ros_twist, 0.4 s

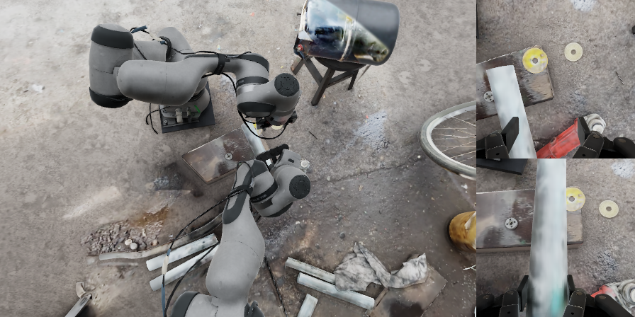R 245 109 206, -11 38 -92, 97 23 -3, 47. L 289 241 283, 0 0 -100, 100 0 0, 71. Camera 88 -129 1465, 4 23 -97, 98 -18 0

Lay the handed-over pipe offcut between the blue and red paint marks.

right_twist: {linear: {x: 0.097, y: 0.118, z: 0.017}, angular: {x: 0.06, y: -0.04, z: -0.51}}
right_gripper: {position: 0.007}
left_twist: {linear: {x: 0.000, y: 0.000, z: 0.000}, angular: {x: 0.00, y: 0.00, z: 0.00}}
left_gripper: {position: 0.071}
